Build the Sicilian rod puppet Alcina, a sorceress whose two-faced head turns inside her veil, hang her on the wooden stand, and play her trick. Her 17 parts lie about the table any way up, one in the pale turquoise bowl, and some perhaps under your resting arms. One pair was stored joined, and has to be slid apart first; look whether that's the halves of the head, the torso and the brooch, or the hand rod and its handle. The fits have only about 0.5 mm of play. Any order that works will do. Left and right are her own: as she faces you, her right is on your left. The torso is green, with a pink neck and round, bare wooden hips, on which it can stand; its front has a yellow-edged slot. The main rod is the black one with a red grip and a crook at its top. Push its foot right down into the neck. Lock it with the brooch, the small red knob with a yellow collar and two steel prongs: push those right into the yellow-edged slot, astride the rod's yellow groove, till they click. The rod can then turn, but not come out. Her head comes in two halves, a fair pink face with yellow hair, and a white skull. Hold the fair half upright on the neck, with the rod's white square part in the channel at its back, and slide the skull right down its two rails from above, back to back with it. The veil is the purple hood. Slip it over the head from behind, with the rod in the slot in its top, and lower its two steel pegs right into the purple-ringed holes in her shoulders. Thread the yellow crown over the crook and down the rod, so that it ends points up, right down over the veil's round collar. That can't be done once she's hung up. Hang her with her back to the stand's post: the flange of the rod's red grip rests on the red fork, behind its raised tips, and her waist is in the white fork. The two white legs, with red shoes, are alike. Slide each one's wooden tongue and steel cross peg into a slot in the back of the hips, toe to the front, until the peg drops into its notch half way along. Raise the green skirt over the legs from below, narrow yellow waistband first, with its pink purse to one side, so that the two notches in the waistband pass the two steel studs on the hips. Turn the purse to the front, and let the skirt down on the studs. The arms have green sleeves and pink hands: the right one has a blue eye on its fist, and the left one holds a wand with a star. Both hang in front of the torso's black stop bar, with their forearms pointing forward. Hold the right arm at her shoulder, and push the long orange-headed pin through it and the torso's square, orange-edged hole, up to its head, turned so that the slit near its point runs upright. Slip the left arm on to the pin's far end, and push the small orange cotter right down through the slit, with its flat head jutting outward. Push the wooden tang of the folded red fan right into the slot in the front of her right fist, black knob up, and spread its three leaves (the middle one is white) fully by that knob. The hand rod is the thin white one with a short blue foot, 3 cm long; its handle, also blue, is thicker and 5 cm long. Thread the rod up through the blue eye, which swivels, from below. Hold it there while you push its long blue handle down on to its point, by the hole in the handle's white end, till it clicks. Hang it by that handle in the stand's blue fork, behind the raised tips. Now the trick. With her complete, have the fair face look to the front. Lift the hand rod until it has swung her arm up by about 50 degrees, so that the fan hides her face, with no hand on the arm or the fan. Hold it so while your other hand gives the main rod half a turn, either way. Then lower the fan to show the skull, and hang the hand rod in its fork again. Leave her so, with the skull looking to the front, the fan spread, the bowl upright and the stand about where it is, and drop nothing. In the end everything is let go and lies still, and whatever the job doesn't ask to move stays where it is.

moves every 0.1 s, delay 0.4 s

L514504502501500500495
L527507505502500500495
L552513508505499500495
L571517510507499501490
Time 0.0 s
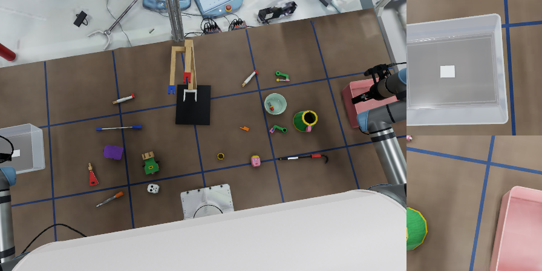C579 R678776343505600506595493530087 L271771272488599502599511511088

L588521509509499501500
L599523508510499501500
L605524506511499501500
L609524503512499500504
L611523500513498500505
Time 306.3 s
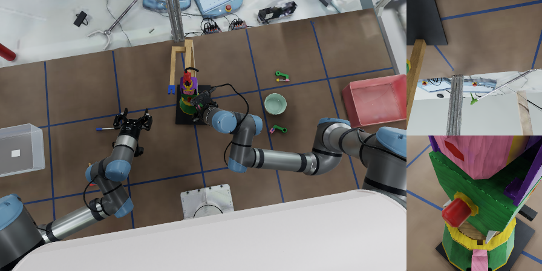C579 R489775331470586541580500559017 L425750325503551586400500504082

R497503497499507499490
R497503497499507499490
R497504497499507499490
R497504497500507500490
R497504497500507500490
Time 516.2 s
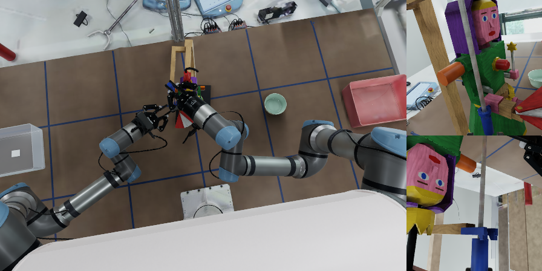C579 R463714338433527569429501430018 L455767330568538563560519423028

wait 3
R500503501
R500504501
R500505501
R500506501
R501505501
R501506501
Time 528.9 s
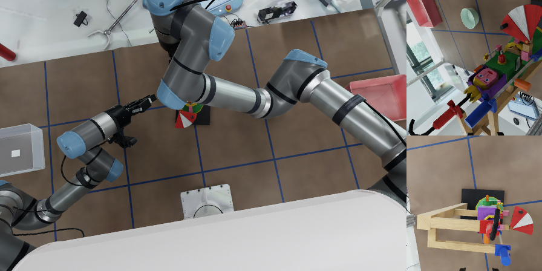C579 R474685346498600508499508400031 L449708323563548561428566522028

L519513516526521528500
L517515515517514518500
L513514511510508511500
L508508507505505506500
L504504503502502503500
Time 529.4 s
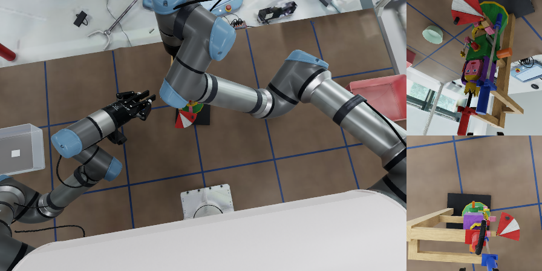C579 R477688343499600500499500400031 L451702323561550562423516562028

L502502502
L502501501
hold
hold
hold
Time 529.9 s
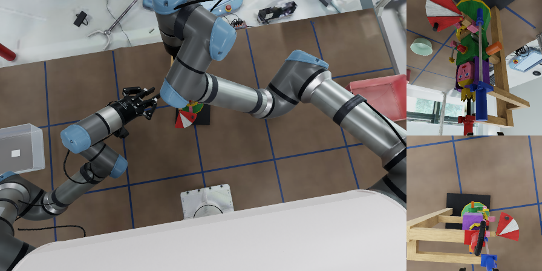C579 R477689343499600500499500400031 L454705327560550562428499570028

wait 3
R501505501500502500500 L502504503
R503511501500504500500 L506508506
R504517501500505500500 L509512509500499500500
R505522500500506500500 L511514511
R504525499500506499500 L512515512501498500500
R503521498500505499500 L510512510
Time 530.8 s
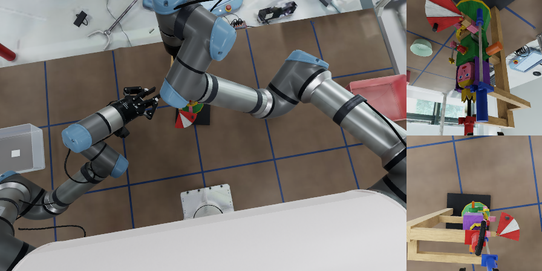C579 R477689344499600500499500400031 L455706327560551562429499570028

R503521498499505499500 L510512509
R503520498499505500500 L509511509500498500500
R503516499499504500500 L507508507
R502511499 L505505505
R501507498 L503503503
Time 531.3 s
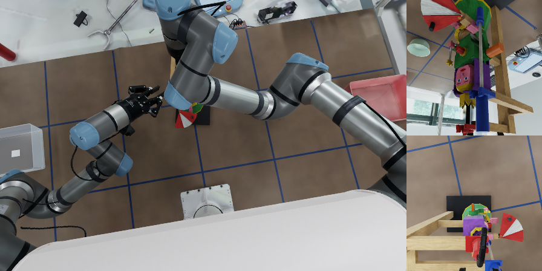C579 R478694344500600501492501400031 L458710330559551563428499569028

R500505498 L501502502
R500504498
R499503498
R499502498
R499502499
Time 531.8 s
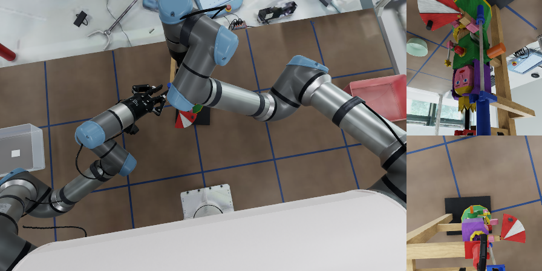C579 R479698344500600500488500401031 L460712332558551563427499568028

hold
hold
hold
hold
hold
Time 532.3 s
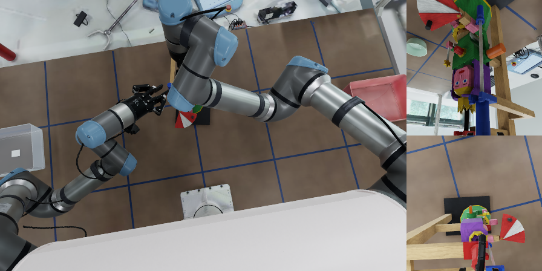C579 R479698344500600500488500401031 L460712332558551564426499568028

L500499500501500500514
L500499500501500500514
L500499500501500500514
L500500500500500500514
L500500499500500500508
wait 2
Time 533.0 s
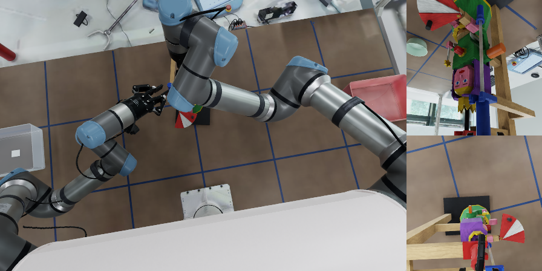C579 R479699344500600500489500401031 L460712332558551564427499568032

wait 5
L492493491
L484486482
L476474474
L469465469
L470463470
L473464472
L480474480
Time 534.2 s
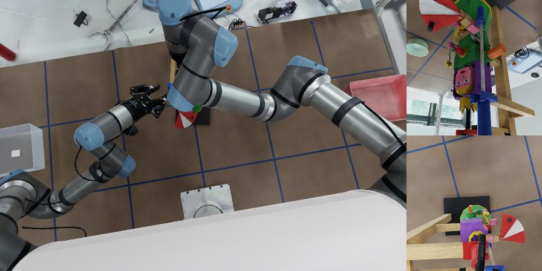C579 R479699344500600500488500401031 L458711330558551563427499568043

L487482487
L493490493
L496494497
L498497499
L498498500
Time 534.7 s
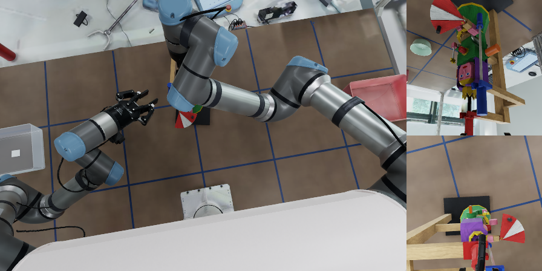C579 R479699344500600500488500401031 L450701321558551564427499568043

hold
hold
hold
hold
hold
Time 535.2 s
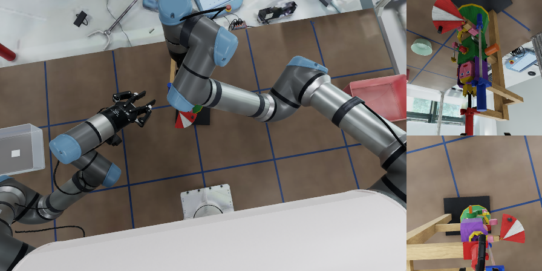C579 R479699344500600500488500401031 L449700320558551564427499568043

hold
R500499499500500500514
R500499499500500500514
R500499499500500500514
R500499500500500500514
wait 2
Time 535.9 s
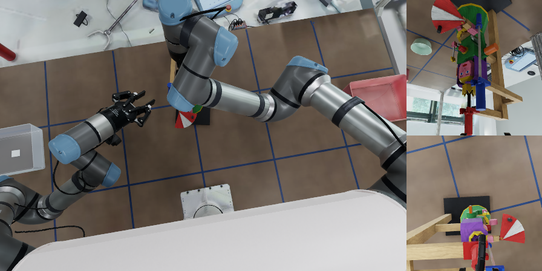C579 R479699344500600500488500401031 L449699320558551564427499568043

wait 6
R500487500
R500472500
R496457500
R493445500
R491446500
R490449500
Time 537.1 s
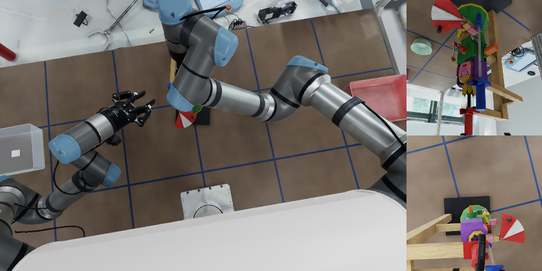C579 R479697344500600500489500401045 L449699320558551564427499568043

R493463500
R495476500
R497487500
R499494500
R499498500
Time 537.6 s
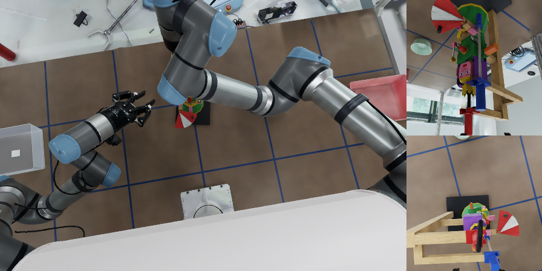C579 R477683344500600500489500401045 L449699320558551564427499568043

hold
hold
hold
R501506500500500498485 L503504503500500500489
R501512500500501495485 L506507506500500500489
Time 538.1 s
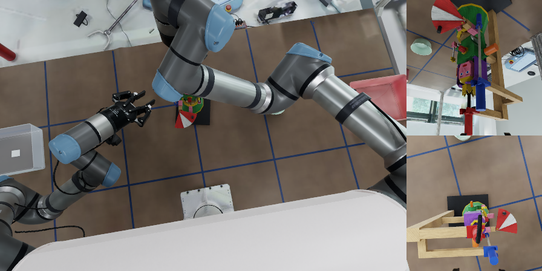C579 R476678344500600500488500401045 L449699320558551564427499568043

R502518500500501493485 L509511510500500500489
R502523499499502492490 L511513512
R502525498499502491500 L512514513501501500494
R502522498499502492500 L510513511
R502522498499502493500 L511513511
R502522498499501494500 L511514511
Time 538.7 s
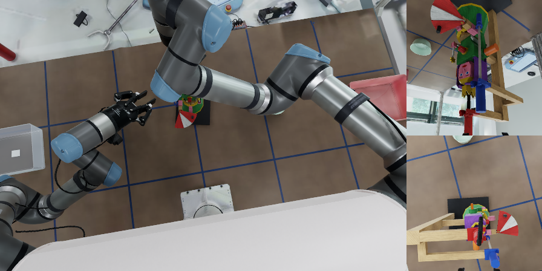C579 R476680344503600500488500401032 L450701321558551564427499568035

R502522499499501495500 L512515512
R502524499499501495500 L513515513
R503526500499501495500 L513516514
R504527500499502495500 L513516514
R503525500500501496500 L512514512
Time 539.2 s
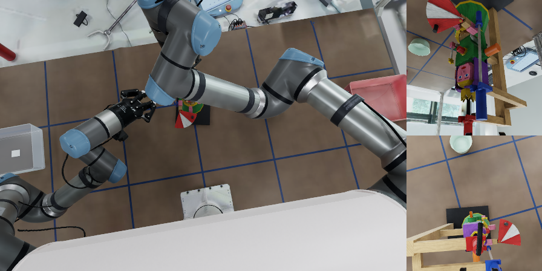C579 R477686344510599499486500401030 L453705325558550564427498568032

R503524500500501497500 L512514512
R503523500 L511512512
R503522499 L511512511
R503521499 L510511511
R503519498 L510510510
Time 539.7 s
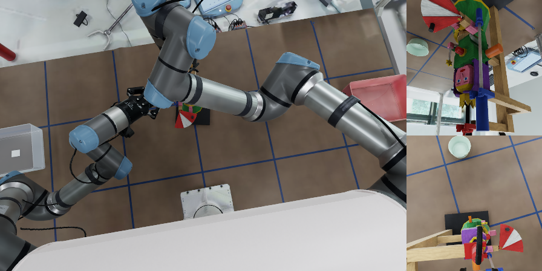C579 R478693344515599498485501401030 L457710329559550564427498568032

R503518499 L509509509
R502514499 L507506507
R502513499 L506505506
R502512499 L506505506
R502512499 L506505506
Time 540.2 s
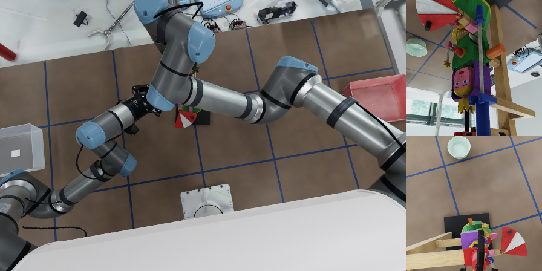C579 R479699344516599498484501401030 L460713332559550564427498568032

R502512499 L506505506
R502511499 L506505506
R501511498 L506504505
R501510498 L505504505
R501509498 L505503504
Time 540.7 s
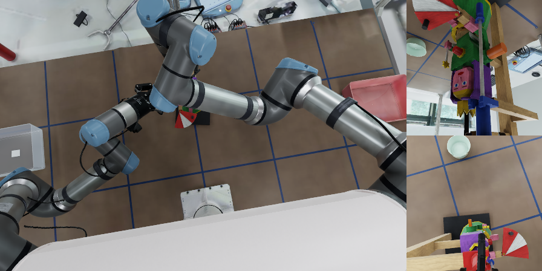C579 R479702344516599498484501401030 L462715334559550564427498568032

R501509499 L504503504
R501508499 L504503503
R501508499 L503502503
R501507499 L503502503
R501507499 L503502503
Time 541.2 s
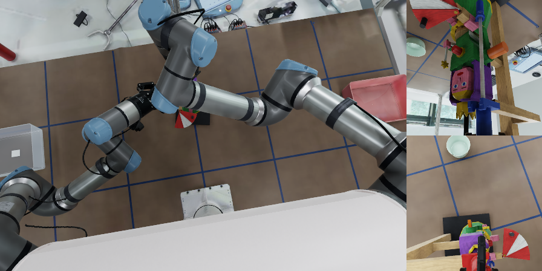C579 R480704344516599498484501401030 L463716336559550564427498568032

R501507499 L503502503
R501506499 L503502503
R501506499 L503502503
R501506499 L503502502
R501506499 L503502502
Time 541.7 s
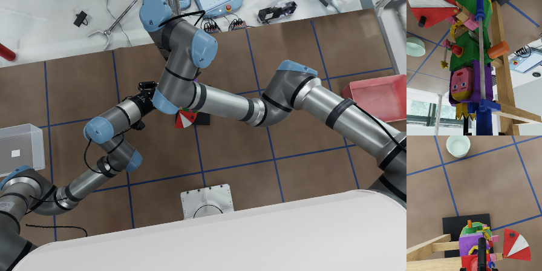C579 R480706344516599498484501401030 L464717336558550564427498568032

R501507499 L503502502
R501507499 L503502503
R501506499 L503502502
R501505499 L502501502
R501504498
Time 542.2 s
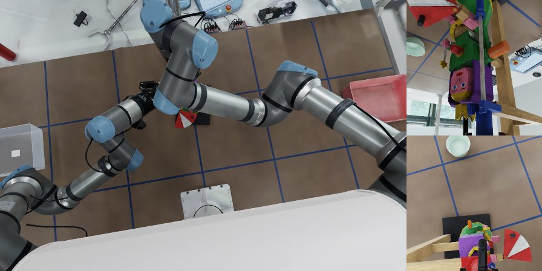C579 R480707344516599498484501401030 L464717337558550564427498568032

R500503498
R500502499500500500469 L501500500500500499468
R500502499500500500469 L501500500500500499468
R500501500500500500469 L500500500500500499468
hold
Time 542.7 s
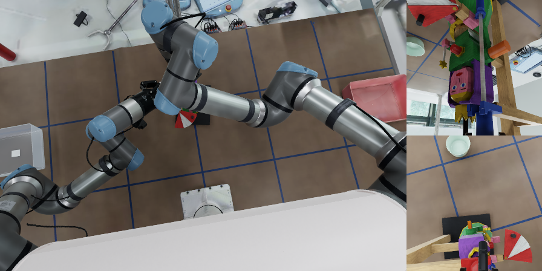C579 R480708344516599498484501401030 L465718338559550564427498568032

R500500500500500500481 L500501500499500500477
R500500500500500500482 L499501500499500500482
R500500500500500500482 L499501500499500500482
L499501500500500500482
hold
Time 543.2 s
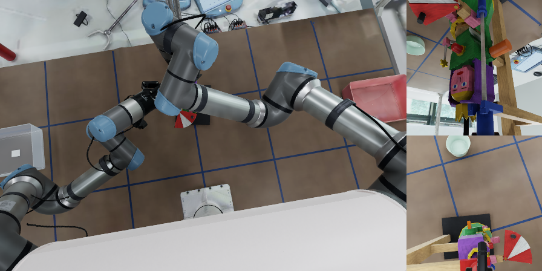C579 R480709344516599498484501401018 L465718338559550564427499568019

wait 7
R500499500500495500490 L500498499
R500499500500490500490 L500495499
R500499500500485500490 L500493499
R500499500500482500490 L500492499
R500499500500485500490 L500490498
R500500500500489500490 L500490497
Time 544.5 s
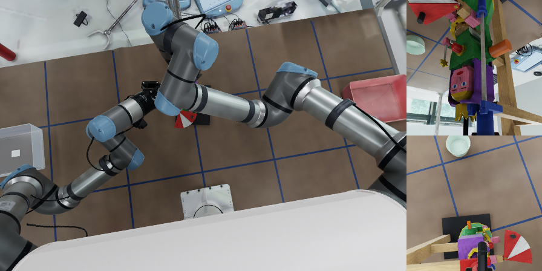C579 R480709344516599498485501401018 L465718338559549564427499568019

R500500500500494500490 L500490496
R500500500500497500490 L500490495
L500490494
L500489493
L500487492
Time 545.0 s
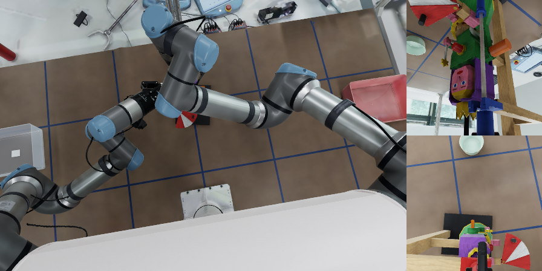C579 R480708344516599501500501400018 L465716337559550563427499568019

L500485491
L500482490
L500480490
L500477491
L500476491
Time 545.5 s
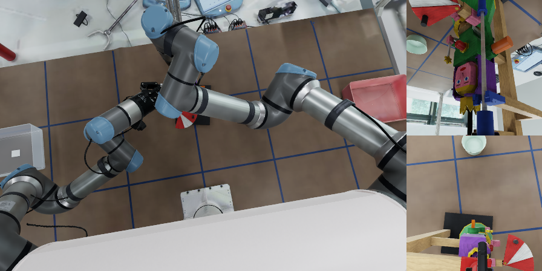C579 R480708344516599501502501400018 L465714336559550563427499568019

L500475493
L500475495
L500477496
L500479498
L500484499
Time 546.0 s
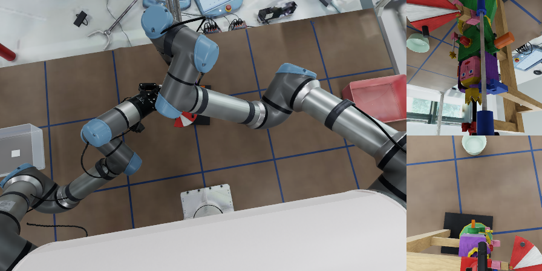C579 R480708344516599501502501400018 L465709333559550563427499568019

L501488499
L501492499
L501494499
L500495500
L500496500
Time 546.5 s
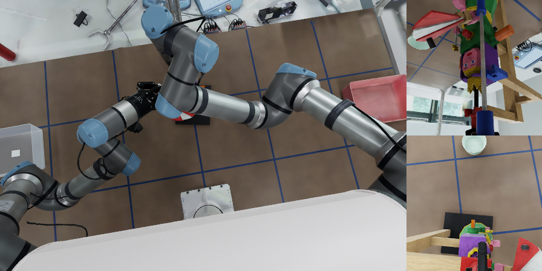C579 R480708344516599501502501400018 L465704332559550563427499568019

L500496500
L500497500
hold
hold
hold
